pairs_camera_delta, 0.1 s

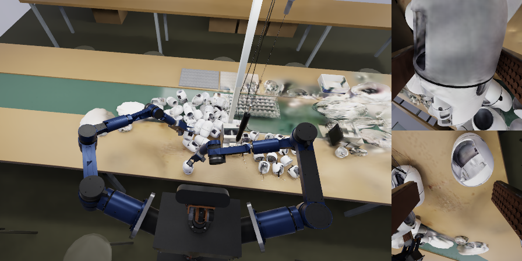R -22 167 1238, -32 33 89, -58 67 -46, 73. L -41 16 1382, 50 33 80, -85 3 53, 70. Camera 1285, 3 -55 -83

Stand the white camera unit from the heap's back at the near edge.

R: position x=+0 y=+0 z=+0 grip=+2 | L: position x=+4 y=+5 z=-11 rotation rx=+3.2 ry=+5.5 rz=+6.0 grip=-10
